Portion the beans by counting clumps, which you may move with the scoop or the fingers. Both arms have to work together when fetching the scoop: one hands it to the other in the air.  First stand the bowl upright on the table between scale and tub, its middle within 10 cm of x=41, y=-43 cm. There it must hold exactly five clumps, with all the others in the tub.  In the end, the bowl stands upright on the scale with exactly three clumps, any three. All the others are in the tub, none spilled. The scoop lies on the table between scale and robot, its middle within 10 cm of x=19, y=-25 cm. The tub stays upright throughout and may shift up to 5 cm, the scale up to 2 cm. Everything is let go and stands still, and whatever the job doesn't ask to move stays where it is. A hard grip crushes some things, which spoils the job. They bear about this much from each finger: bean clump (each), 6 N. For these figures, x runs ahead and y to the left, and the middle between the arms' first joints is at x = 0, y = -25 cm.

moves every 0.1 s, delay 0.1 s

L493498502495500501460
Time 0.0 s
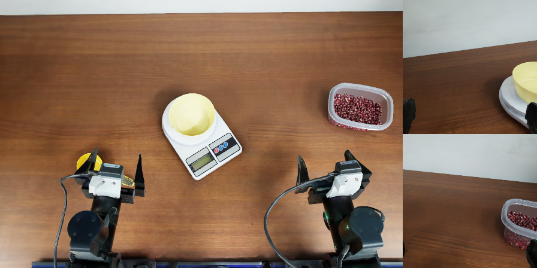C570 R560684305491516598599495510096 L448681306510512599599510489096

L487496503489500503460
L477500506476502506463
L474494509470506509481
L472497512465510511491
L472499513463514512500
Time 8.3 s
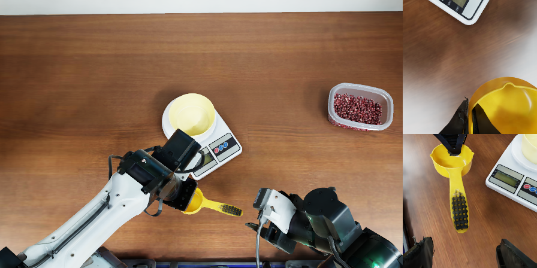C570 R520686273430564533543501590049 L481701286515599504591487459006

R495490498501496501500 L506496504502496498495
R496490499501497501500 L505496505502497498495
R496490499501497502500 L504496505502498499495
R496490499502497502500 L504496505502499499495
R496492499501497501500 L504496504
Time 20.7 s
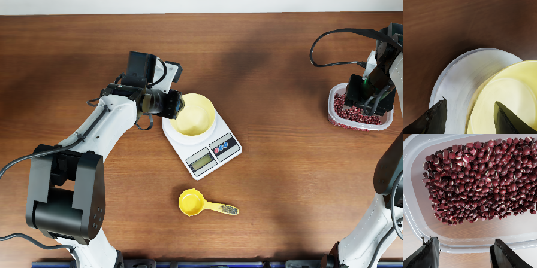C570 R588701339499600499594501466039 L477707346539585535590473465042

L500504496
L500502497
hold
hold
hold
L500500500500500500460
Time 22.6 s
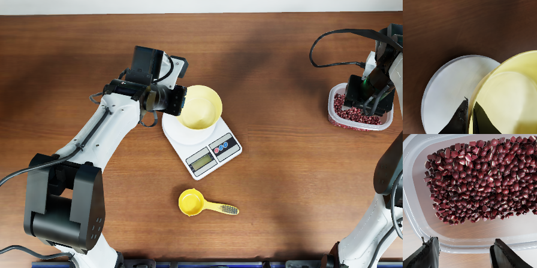C570 R588702339498600499594501467039 L483699347539584536589475462006

L575491510501511498495
L576487512503511498495
L576485512503511498495
L576486511503511498495
L576487510503511497495
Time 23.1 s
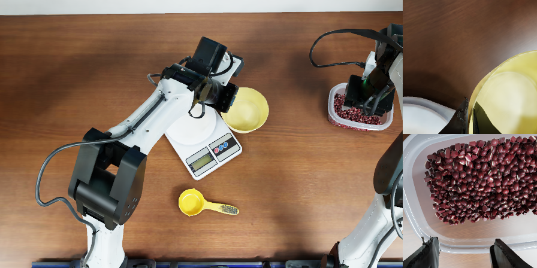C570 R588702339498600499594501467039 L514701348544586526581475446006

L576488510503511497495
L571491509503510497495
L568493509503510497495
L546515504501507498495
L528534501500504499495
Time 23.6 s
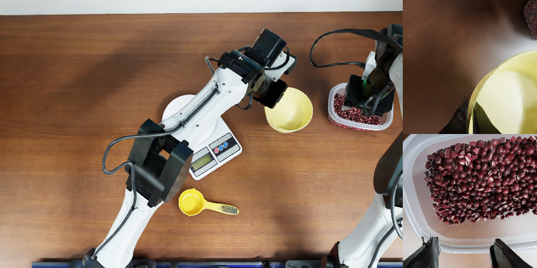C570 R588702339498600499594501467039 L542703349547587518572474435006

L508538504
L497536508499499500495
L496526506
L498517504
L499509505
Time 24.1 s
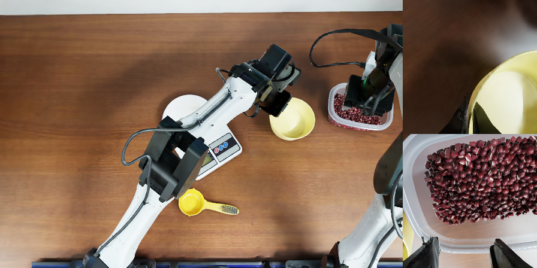C570 R588702339498600499594501467039 L545716349546587515571474434006

L499504506
L499503505
L499503505
L499503505
L499503505
L499503503
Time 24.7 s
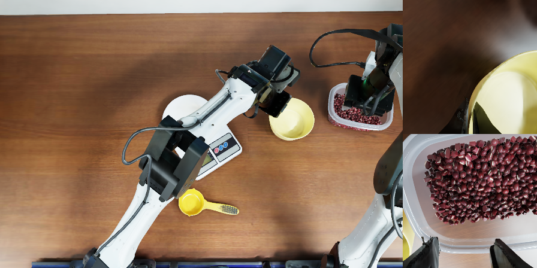C570 R588702339498600499594501467039 L546717350547587516571474434006

L499503502
L499503501
L500502500
L499502500
L500502500
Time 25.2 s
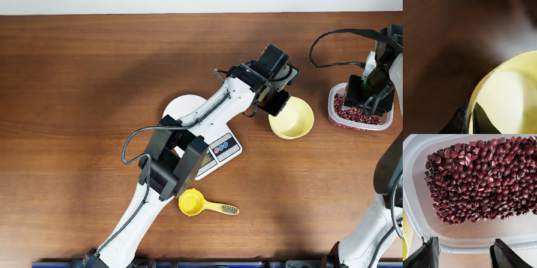C570 R588702339498600499594501467039 L545718351548586516571474434006

L500502499
hold
L500502500
L499502500
L500502500
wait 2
R496506502499499500490 L500502500500500500537
R491513503498498501490 L500501500500500500537
R496523502496499501495 L500500500500500500523
R501529500494501502500 L500493501
R503529497493502502500 L502473503504500497500
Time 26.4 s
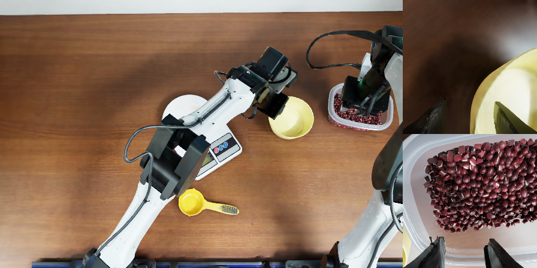C570 R587706339498600497595501467030 L545721350546587515571473435042

R501526497494501501500 L503456504506500495500
R500519498496501501500 L505441507508500493500
R500514497496501501500 L508425509510500492500
R499512496496501501500 L504413508509500493500
R499512495496501501500 L501405507509500493500
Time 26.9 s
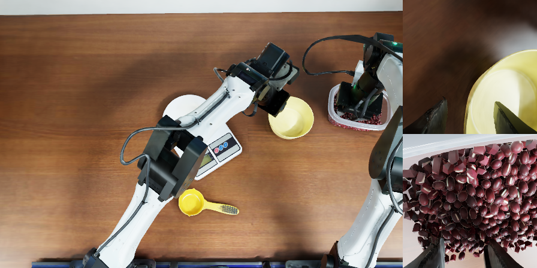C570 R588714339497600491595500467030 L545714350547587516571474435042

R498509494497501501500 L477418509507500494500
R498508494497501502500 L454436511506500496500
R498508494497501502500 L437452514504500497500
R498508494497501502500 L431465513502502498500
R498508494497501502500 L444478508501504498500
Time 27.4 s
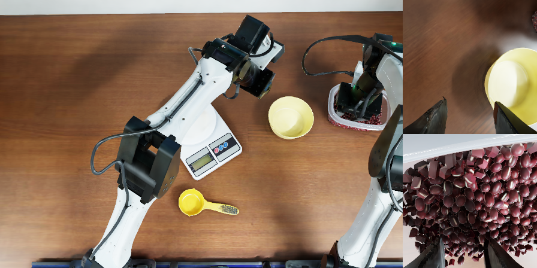C570 R588715340497599490594499467030 L529697356547586520573475436042

R498507494497501502500 L458485504500505498500
R498507494497501501500 L476485499501506498500
R497506495 L487482496502505497500
R497505496 L497479495502505496500
R497504496 L501477494502504496500
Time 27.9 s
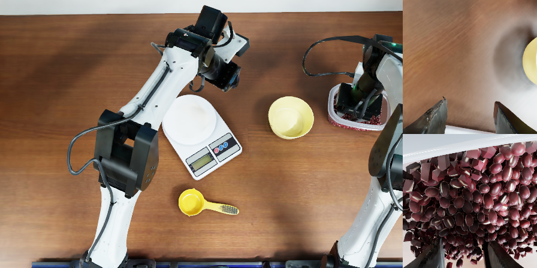C570 R588716339497599489594499466030 L512699359545588517573474437042

R498503496 L503475496503503496500
R498502497 L504474497504502496500
R498502497 L504474497503501496500
R499502498 L503475497503501496500
L503477498503501496500
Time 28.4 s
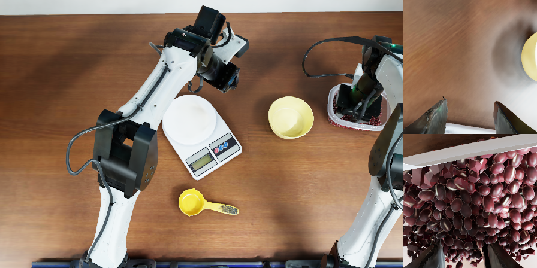C570 R588716338496599488594500466029 L512698358546587516572474435042

L503483499503501497500
L502492499
hold
L500503500
L500503500
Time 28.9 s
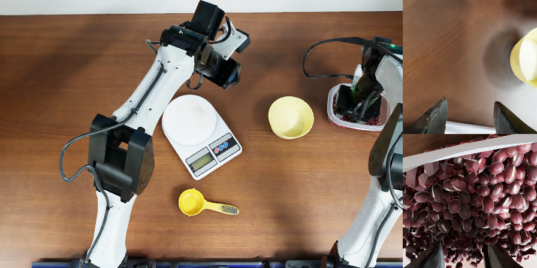C570 R588717338496599488594500466029 L513692358549585518570473434042

L500503500
L500503500
L500503500
L500503500
L500503500
L500503500
L500503500
L500502500
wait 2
R502499501
R503499502501500500500
R502500503502500500495
R501500503501499500495
R501499501501499500492
R501499502501499500494
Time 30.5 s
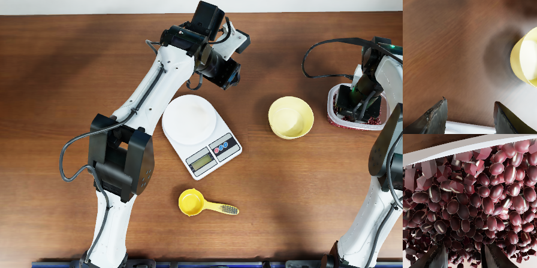C570 R588717339496599488594500466023 L513692358549585517570473434042

R501498501
R501498501
R501485503504499499500
R502472505507499499500
R501464505508499498500
R501456504510500498500
R502442505514500497500
